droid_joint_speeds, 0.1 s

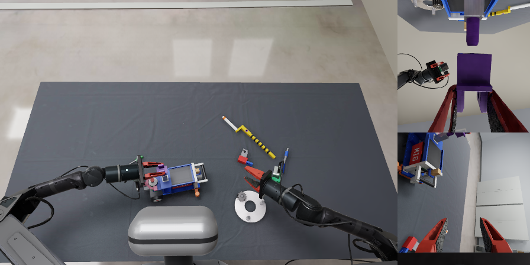R joints 26 91 -28 -66 -23 158, 353 -226 291, 65 68 -35, 39 10 91, 50. L joints -23 126 -56 -36 12 -123, 392 83 256, 18 -95 -24, 98 19 1, 28. Camera 65 -30 1208, 45 -3 -89, -3 -100 2

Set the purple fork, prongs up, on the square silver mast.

[0.00, 0.00, 0.00, 0.00, 0.00, 0.00, 0.48, 0.02, 0.01, -0.03, -0.06, 0.00, 0.08, 1.00]
